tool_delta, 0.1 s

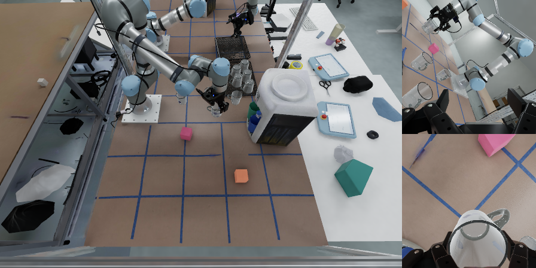R 80 833 626, -1 100 0, -67 -1 74, 73. L 185 715 1211, -64 0 -77, -41 -85 34, 87. Camera 1004, -2 88 48, 100 2 0

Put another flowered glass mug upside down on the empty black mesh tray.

R501501499500500500460 L498498499499500500501
